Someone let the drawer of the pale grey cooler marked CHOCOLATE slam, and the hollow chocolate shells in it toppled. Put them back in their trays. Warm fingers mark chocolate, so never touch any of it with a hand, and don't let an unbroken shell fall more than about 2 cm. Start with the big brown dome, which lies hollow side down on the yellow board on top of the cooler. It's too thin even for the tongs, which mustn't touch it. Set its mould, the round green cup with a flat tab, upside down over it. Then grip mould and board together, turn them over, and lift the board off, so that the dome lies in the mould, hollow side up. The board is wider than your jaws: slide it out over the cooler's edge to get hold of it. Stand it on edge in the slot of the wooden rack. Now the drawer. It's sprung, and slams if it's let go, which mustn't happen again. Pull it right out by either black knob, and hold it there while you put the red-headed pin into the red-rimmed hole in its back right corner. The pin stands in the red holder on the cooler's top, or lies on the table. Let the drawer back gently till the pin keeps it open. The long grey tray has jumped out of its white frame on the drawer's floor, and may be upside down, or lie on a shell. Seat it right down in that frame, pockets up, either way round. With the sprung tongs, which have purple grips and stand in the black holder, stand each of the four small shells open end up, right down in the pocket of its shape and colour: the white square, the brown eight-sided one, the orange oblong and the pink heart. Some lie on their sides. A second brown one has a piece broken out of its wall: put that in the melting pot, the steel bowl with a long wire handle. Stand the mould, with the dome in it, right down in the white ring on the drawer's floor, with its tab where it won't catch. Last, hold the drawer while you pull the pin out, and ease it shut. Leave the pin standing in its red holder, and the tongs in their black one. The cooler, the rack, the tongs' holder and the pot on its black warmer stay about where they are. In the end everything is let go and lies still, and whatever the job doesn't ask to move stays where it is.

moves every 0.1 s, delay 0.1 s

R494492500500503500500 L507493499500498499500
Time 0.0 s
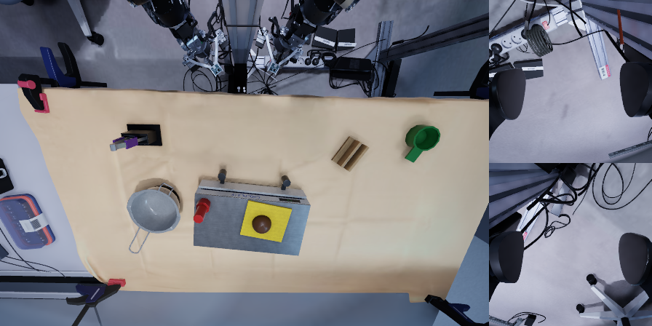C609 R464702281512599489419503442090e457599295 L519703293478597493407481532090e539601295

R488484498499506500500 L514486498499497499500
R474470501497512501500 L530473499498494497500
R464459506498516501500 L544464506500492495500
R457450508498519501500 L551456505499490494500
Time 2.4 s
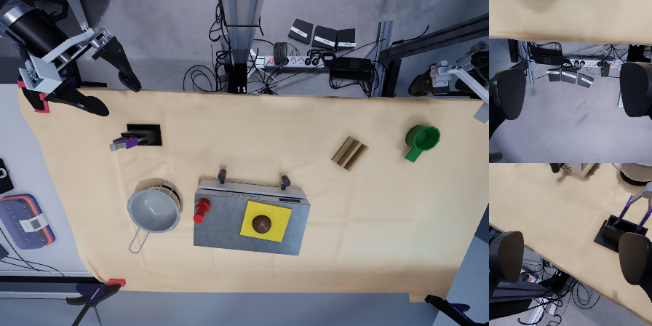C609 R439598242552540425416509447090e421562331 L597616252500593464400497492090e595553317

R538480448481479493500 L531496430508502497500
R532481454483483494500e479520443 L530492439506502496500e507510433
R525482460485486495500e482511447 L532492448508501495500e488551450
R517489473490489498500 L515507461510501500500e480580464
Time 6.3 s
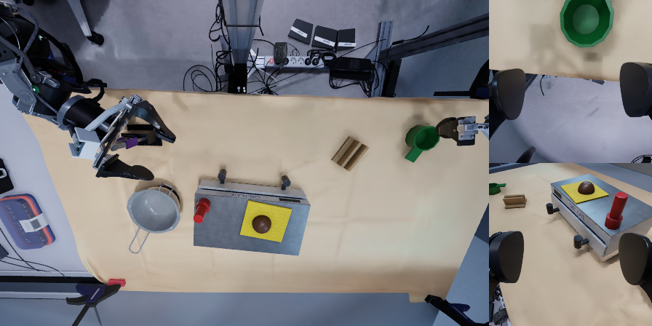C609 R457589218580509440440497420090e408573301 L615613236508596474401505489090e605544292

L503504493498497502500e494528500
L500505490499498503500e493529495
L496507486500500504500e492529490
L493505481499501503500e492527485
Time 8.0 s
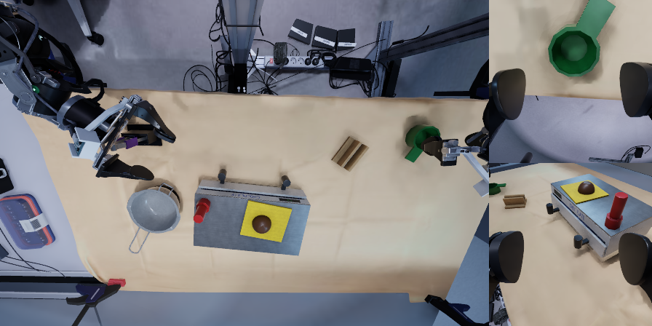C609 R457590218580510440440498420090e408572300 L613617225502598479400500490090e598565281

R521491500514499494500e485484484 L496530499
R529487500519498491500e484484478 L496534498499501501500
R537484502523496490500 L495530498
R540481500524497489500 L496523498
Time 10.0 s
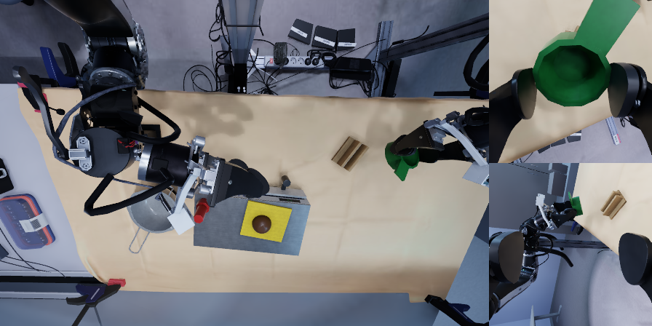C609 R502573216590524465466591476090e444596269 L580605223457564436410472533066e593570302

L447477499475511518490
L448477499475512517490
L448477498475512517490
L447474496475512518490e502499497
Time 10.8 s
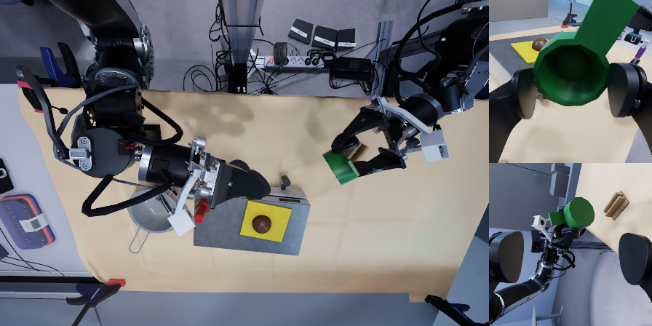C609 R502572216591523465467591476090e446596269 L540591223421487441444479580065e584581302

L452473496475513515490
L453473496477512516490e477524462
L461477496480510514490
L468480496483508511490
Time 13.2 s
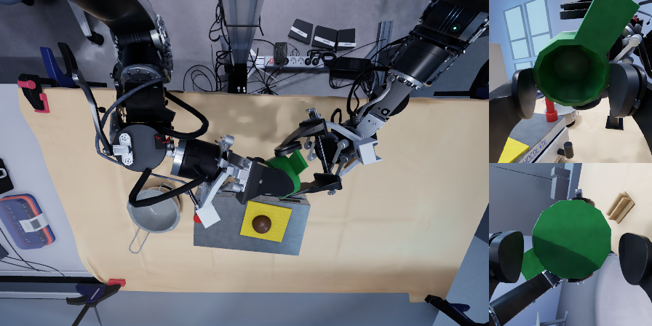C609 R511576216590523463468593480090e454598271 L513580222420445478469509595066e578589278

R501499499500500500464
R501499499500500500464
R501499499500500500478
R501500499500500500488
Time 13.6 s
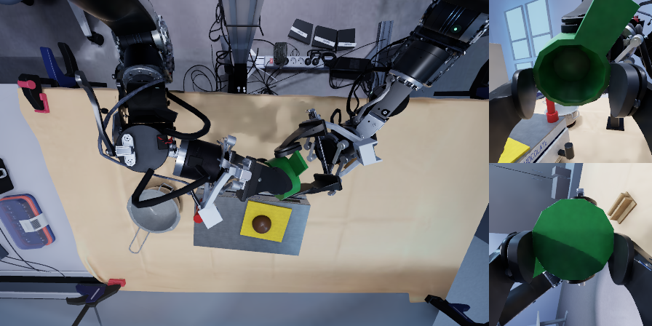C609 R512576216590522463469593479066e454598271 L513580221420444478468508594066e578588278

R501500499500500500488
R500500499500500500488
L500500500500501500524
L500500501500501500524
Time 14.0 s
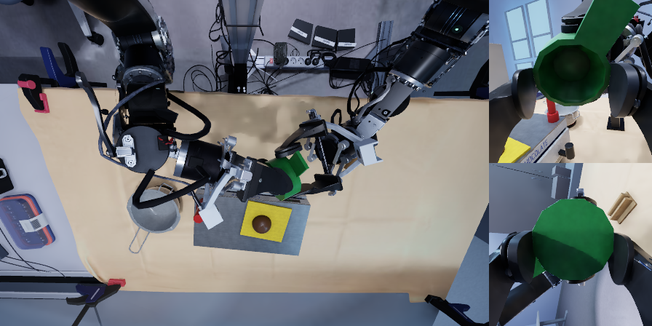C609 R512576216590522463469593479066e454598271 L513580221420444478468508594068e578588277

L500501500500500500517
L500502500
L500502500
hold
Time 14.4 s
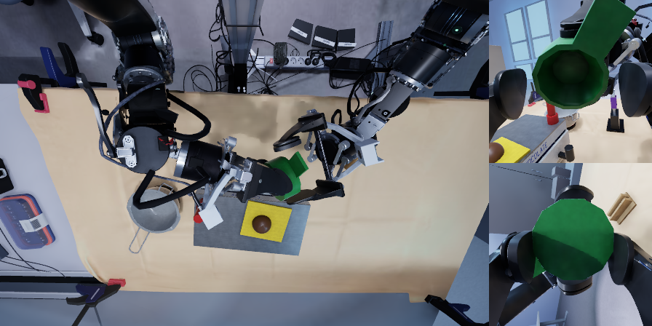C609 R512576215590522463469593479066e454598271 L513579221420443479469509595088e579588277

hold
L505505502
L511509503
L517514504e515488497
L520516505e517486497
L517515504501500497500
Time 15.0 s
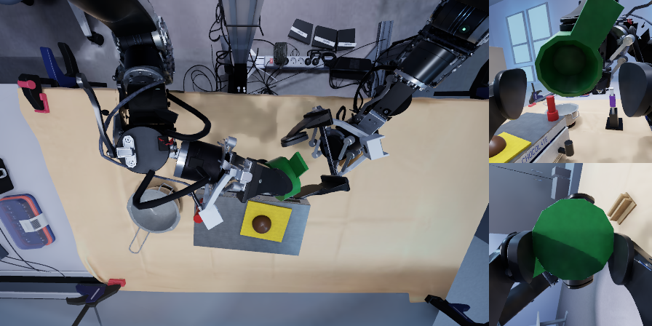C609 R512576215590522463469593479066e454598271 L517583223421442479469508595088e581586277

L515508501
L507505501
L502503500
hold
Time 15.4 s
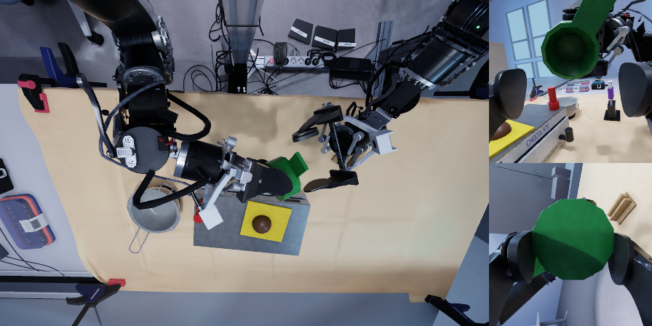C609 R512576215590522463469593479066e454598270 L522586224421443478469508595088e583584277

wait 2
R500502495498498503490 L499502498504499502500
R499504490496497506490 L498503496507498504500
R498507481492494513490 L496506493513496509494
R497510474489492517490 L493509491519495513494
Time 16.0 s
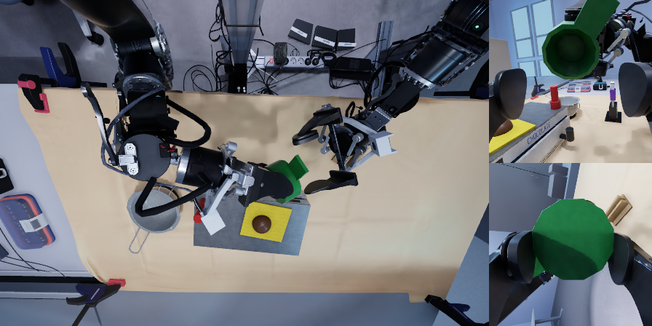C609 R512577213590526465464590475066e453596266 L522586222423442473466502594087e583585278

R496511465487491521490 L491511490523494516490e489510506
R495512461486490523490 L490512490524494518493e489509506
R494511459484490524490e480466452 L488513490525495518490
R494511459484490524490e482463455 L488513489525494518493
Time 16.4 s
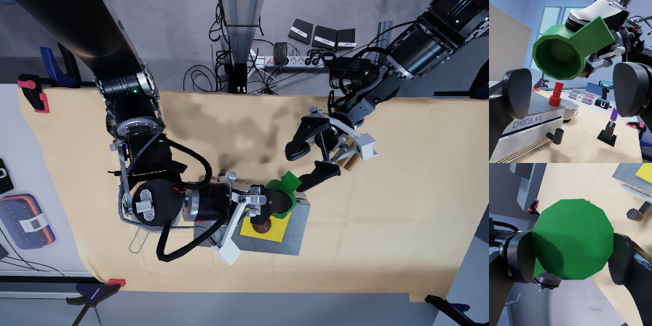C609 R512582201585545471447571454066e448588251 L519589218440440448461465585075e579588280

R493511458484490524490 L488514490525494518491
R493510457485490524490 L488516490525494518494
R494510458485490523490 L489520490525494518490
R496509459485489523490 L488522490525494519493
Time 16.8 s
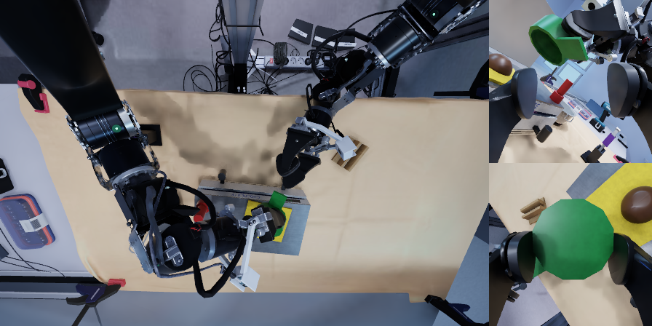C609 R509588185570565471437539433066e445575236 L515592212460451423466430562064e573592284

R499508464486490521490e511467474 L488524490525494519490
R500506466487491519490e512468477 L487524490525494519493
R499511474490493515490 L487523490523494517491
R500517481493495510490 L487520491522494516494e456514525
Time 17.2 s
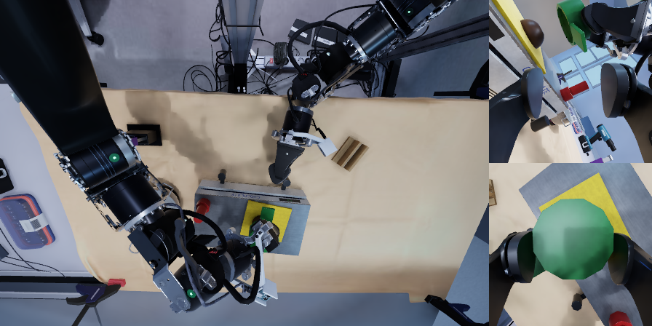C609 R508592171554577467440507420066e449565227 L512601206478475406481406530052e565596287

R502519492497497505490 L489516492518495514494e443514536
R502517498 L496514495516493515500
R502509501 L495513499512495511500
R501505502 L497507499507496508500
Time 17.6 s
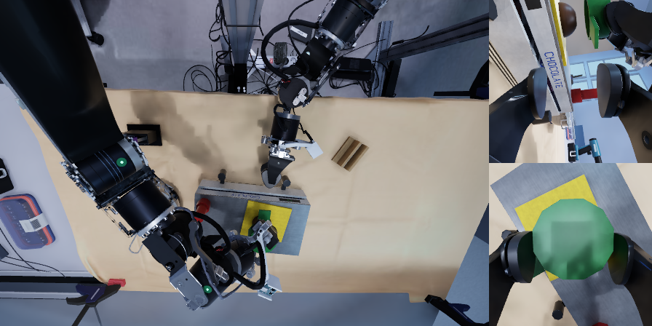C609 R507597167550579465443500418066e451563226 L509606202485495401495400506046e549600295

R501502501 L498502499503498505500e481501507
R501502501 L500500499502499503500e489500504
R501502501
hold
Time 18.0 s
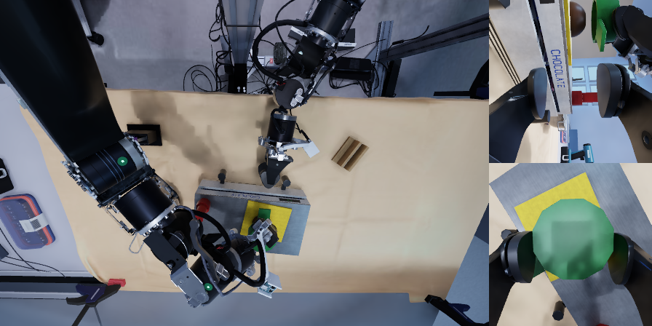C609 R508598167550579465443500418066e451564226 L508607201487499401500400501046e543601297

hold
hold
hold
hold
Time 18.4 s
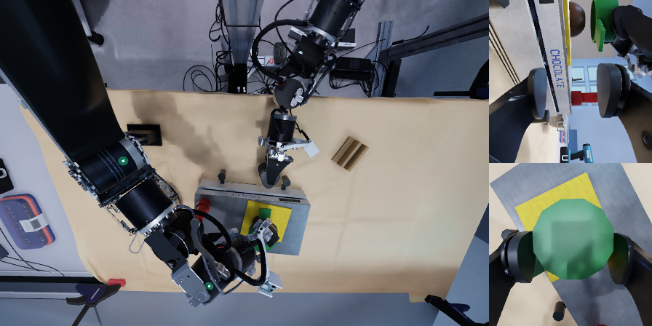C609 R508598168550579465443500418066e452564226 L508607201488499401500400501046e542601297

hold
R501505499500501499490
R501510499499501497490
R500516500
R499520501
R498519500
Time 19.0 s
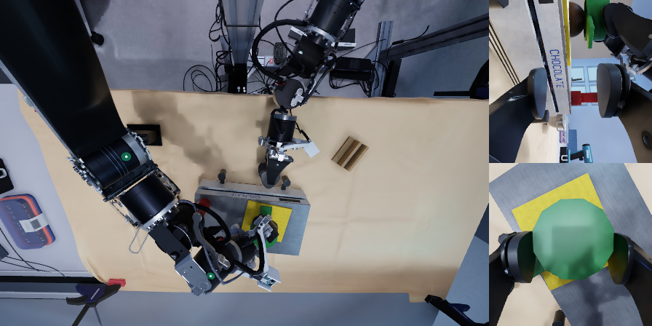C609 R508602167552577464442500418066e452566227 L508607201488499401500400501046e542601297

R500516501
R500509501501500500524
R500503501501500500524
R500500500500500500517
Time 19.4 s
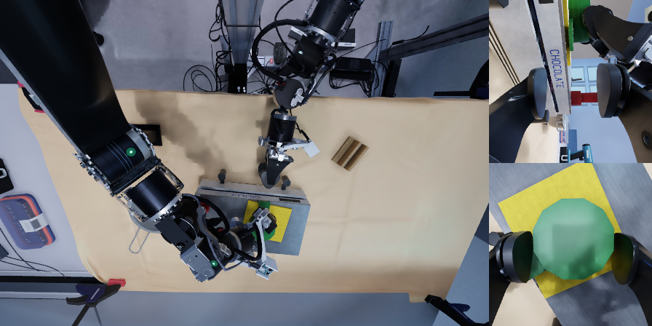C609 R508607167552578464442501418080e452567228 L508607201488499401500400501046e542601297

hold
hold
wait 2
R505500496501500498500
R511501491502500495500
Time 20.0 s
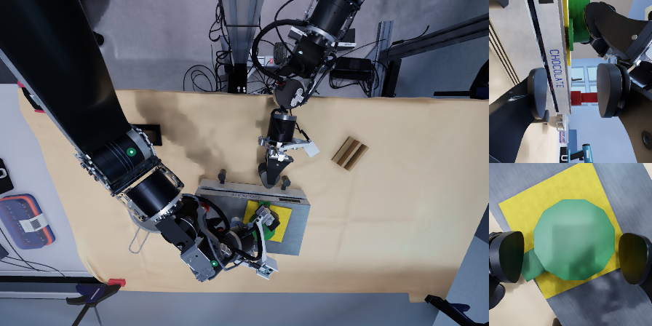C609 R508608167552578464442501418089e453567228 L508607201488499401500400501046e542601297

R519499486502501492500
R524496482502501490500
R520499487502500492500
R514504492502501495500
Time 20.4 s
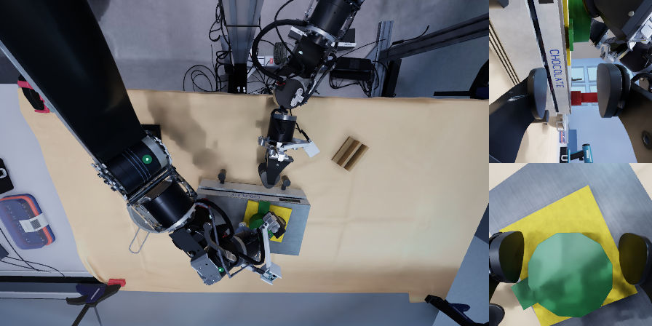C609 R514609162559573466443509418089e460564226 L508607201488499401500400501046e542601297

R507507496
R503509499
R501507501
R499506502
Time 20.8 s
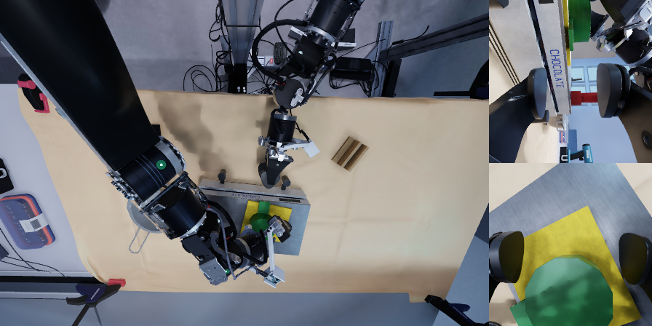C609 R517609160563570466443512419089e466562224 L508607201488499401500400501046e542601297

R498506503
R498506503
R498506503
R498506503
R498506503
R498506503
R498506508
R499506512
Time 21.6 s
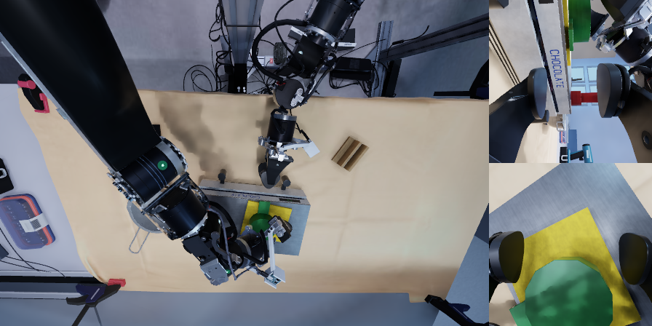C609 R518609160562570465442511419089e466562225 L508607201488499401500400501046e542601297

R500506516
R499505517
R499505518
R499506518
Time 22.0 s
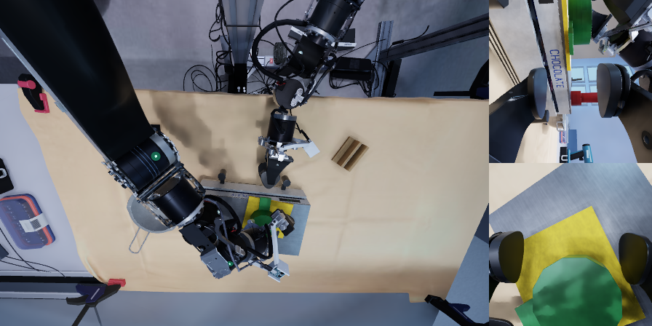C609 R519609164562571465443510419090e462566227 L508607201488499401500400501046e542601297

R498506517
R498506516e487506504
R498507511e490502502
R496507507
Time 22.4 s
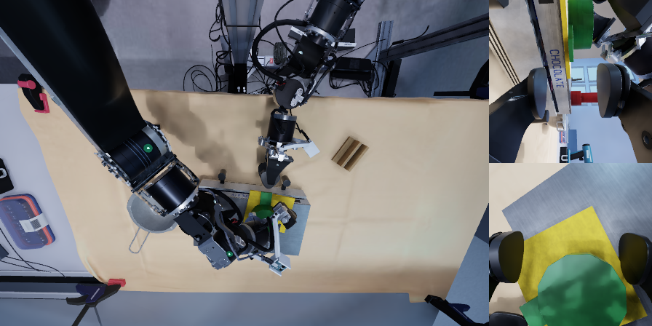C609 R519609168563570465442511419090e458569229 L508607201488499401500400501046e542601297

R496498503
R496490500
R492472502500500500500
R488455504497501498500
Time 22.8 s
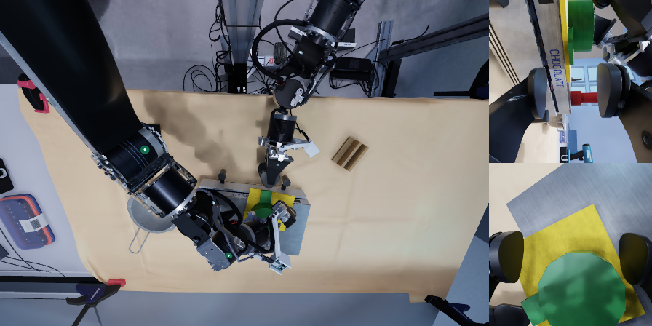C609 R519608171561572468443512419090e455569229 L508607201488499401500400501046e542601297

R472456517491501492500
R456468530487502488500
R442485541488503488500
R440490544489504490500
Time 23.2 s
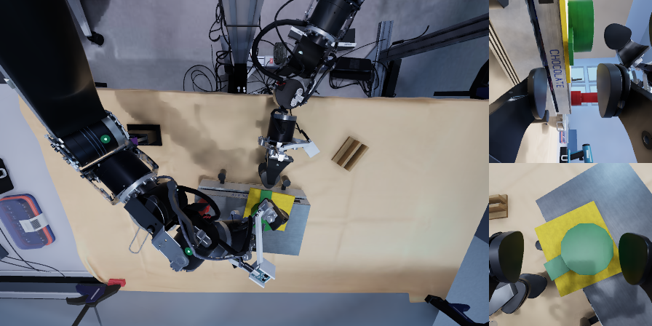C609 R509593179569560459444508417090e438571236 L508607201488499401500400501046e542601297

R443488545488503489500
R443489545487503489500
R441497546488503490500
R441501548489503490500
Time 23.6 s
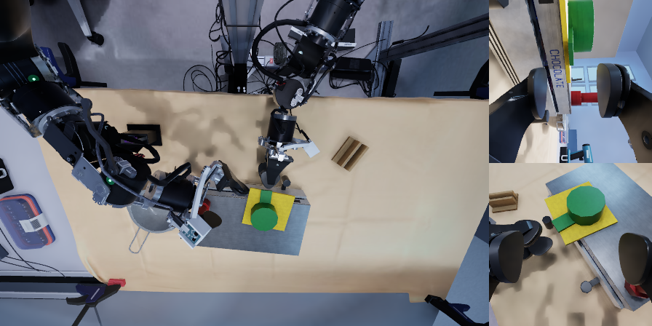C609 R488587196576538448442503418090e415573260 L508607201488499401500400501046e542601297

R444505547490503492500
R447506546491503493500
R457507540494502494500
R464507533496501495500
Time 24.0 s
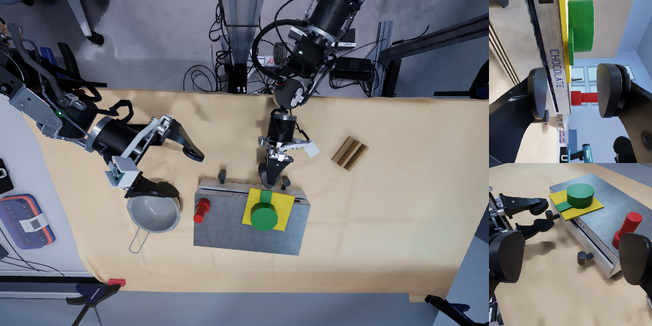C609 R469587213578516440439498420090e400562284 L508607201488499401500400501046e542601297

R474505522497501497500
R482503515498501499500
R491500507
R496499501e500499504
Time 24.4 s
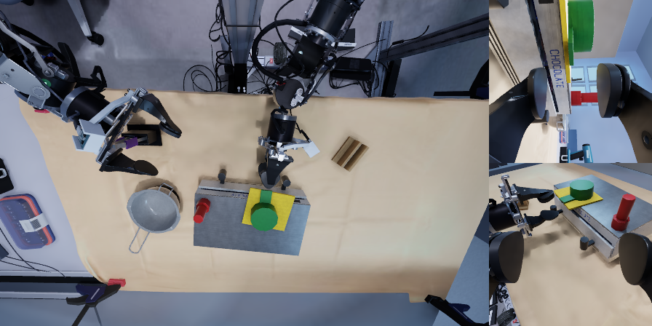C609 R460589221579510439439499421090e396554291 L508607201488499401500400501046e542601297

R499496498
R499496498
R500496499
R501496498
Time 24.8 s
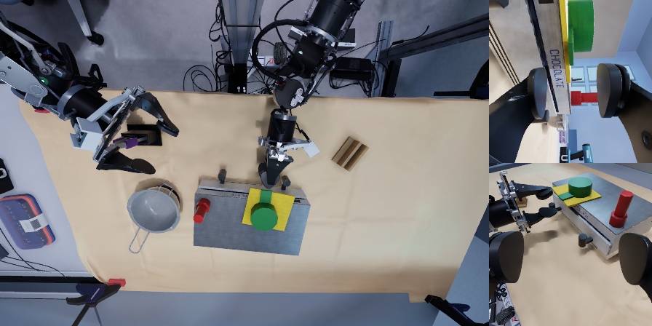C609 R459589221578511438438498421090e396553292 L508607201488499401500400501046e542601297

R500496498
R500497499
hold
hold
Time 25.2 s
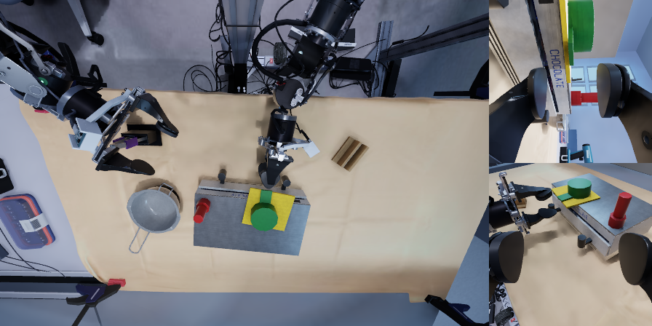C609 R459588221578510438438497421090e396553292 L508607201488499401500400501046e542601297

hold
L502502492
L504503483
L503503477
L501498473498498500500
L498497476e482502482
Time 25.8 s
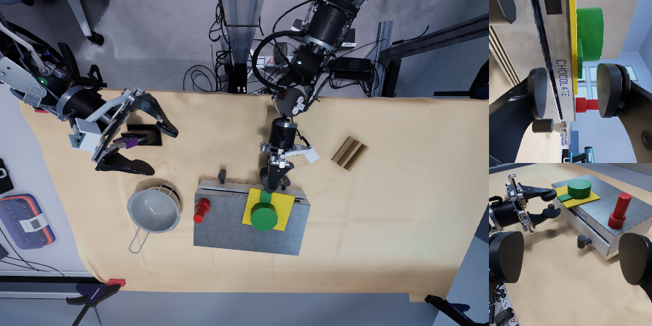C609 R459588221578510438438497421090e396553292 L509609196488501401500400499046e540601294

L498497480e481501486
L498497489
L498498495
L499499498500501500460
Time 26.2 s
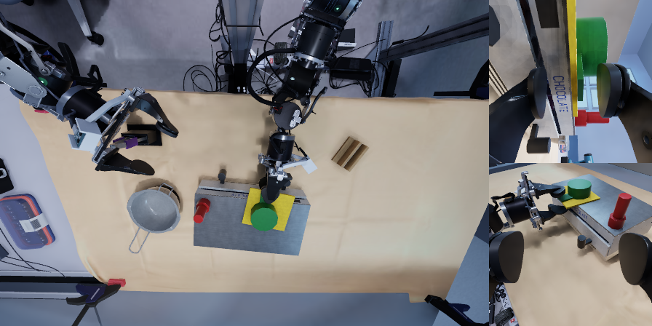C609 R459588221578510438438497421090e396553292 L509609190489500401501400500046e535602289

L500499499500501500460
L500499499500500500468
L500501499500500500488
L501502499501500500491
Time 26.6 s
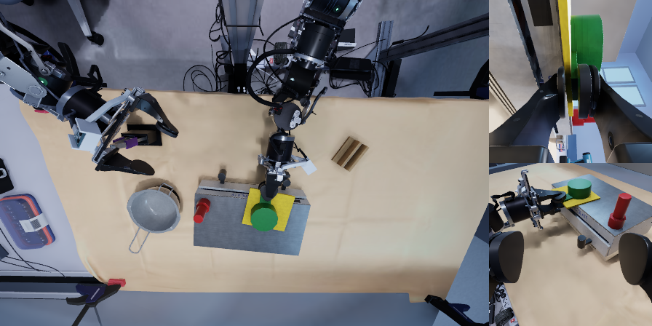C609 R459588221578510438438497421090e396553292 L509608190488499401501400501009e535602289

L501502500501500499491
L501502500501500500491
hold
hold
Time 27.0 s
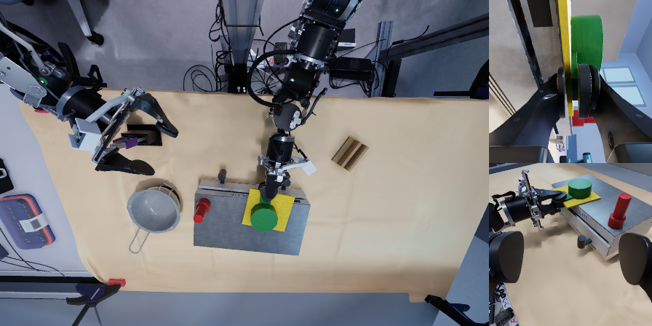C609 R459588221578510438438497421090e396553292 L509607190488499401501400501009e535602289

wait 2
L500494499500500496491
L501488499499500493491
L500481499497500484491
L501476498495500476491e506500498
L501475497494501472491
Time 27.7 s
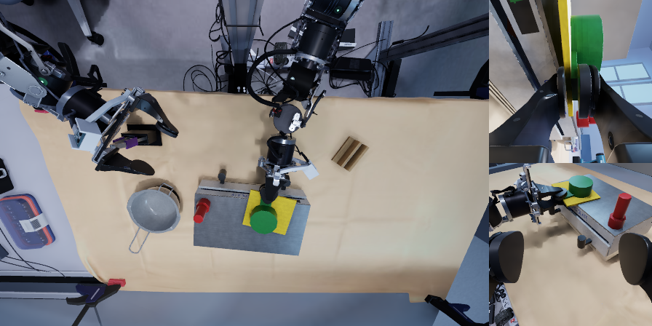C609 R459588221578510438438497421090e396553292 L508605189488503401485401499009e536602288

L501476496493501470491
L501477495492501469491
L501478495492502469491
L500480495492502468491e526498483
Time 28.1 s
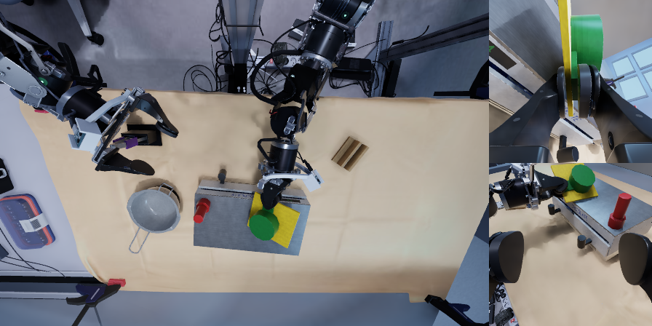C609 R459588221578510438438497421090e396553292 L508602188490504401445416503009e541602286

L499481495492502468491e526497481
L499483495492503467491
L499485495493503468491
L499486495493503468491
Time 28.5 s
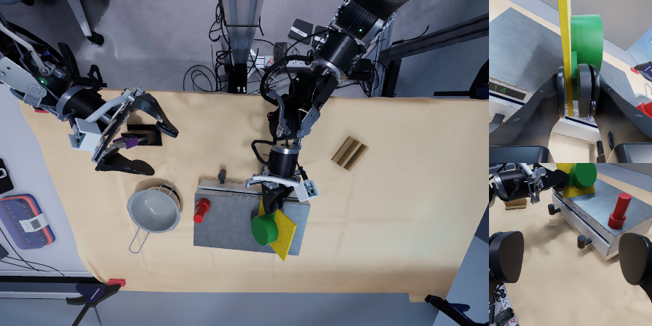C609 R459588221578510438438497421090e396553292 L509601187490503401414449507009e549601280

L499486495493503468491
L498488496493503468491e506497491
L498489495493503468491e502499494
L499493496494502469491
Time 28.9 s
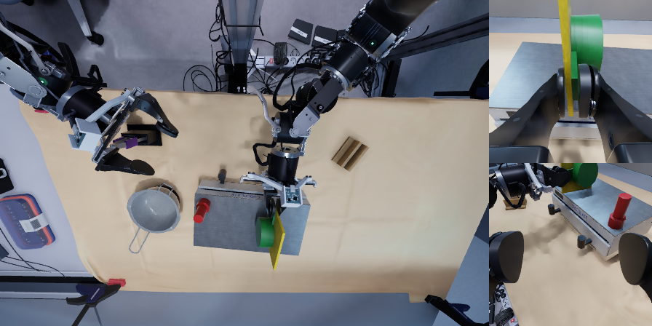C609 R459588221578510438438497421090e396553292 L510601185489502401401494510009e554599274

L497495496495503469491
L498494496494503468491e503498493
L500494495493502468491e499500497
L500498496495501469491
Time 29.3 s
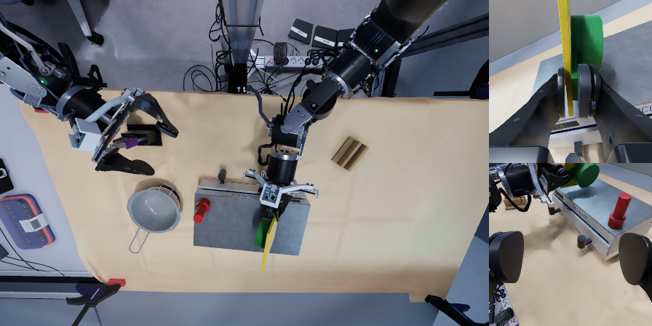C609 R459588221578510438438497421090e396553292 L513603184488501401408538511009e556598271

L497501497496502468491
L496498496495503468491
L499497495494502468491e503497492
L499498495494502467491e503497493
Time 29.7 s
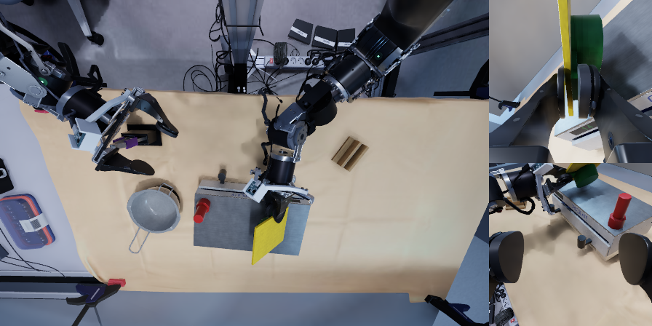C609 R459588221578510438438497421090e396553292 L515605182488501401433574509009e557597269

L499500496495501468491
L499501496495501469491
L499501496495501470491
L499502496496502475491
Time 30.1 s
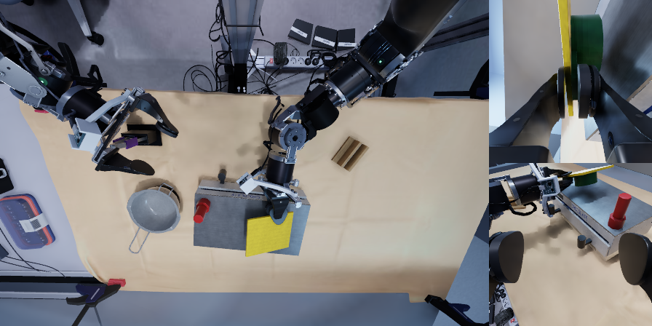C609 R459588221578510438438497421090e396553292 L518607181488501401471596504009e558596266

L499503497497502479491
L500501498497501485491
L499500498498500490491
L498498499499501494491
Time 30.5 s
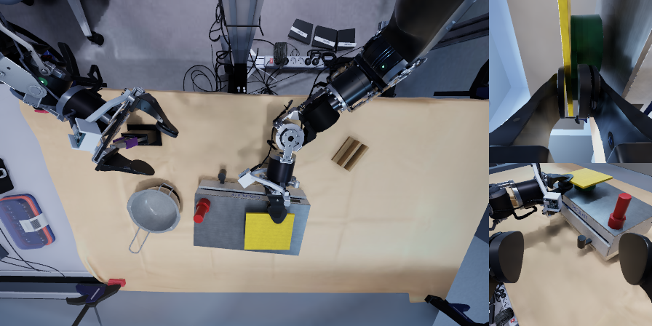C609 R459588221578510438438497421090e396553292 L520608180488501401495600502009e560595264

L497496499499501497491
L497496500
L497496500
L497496500
L497496500
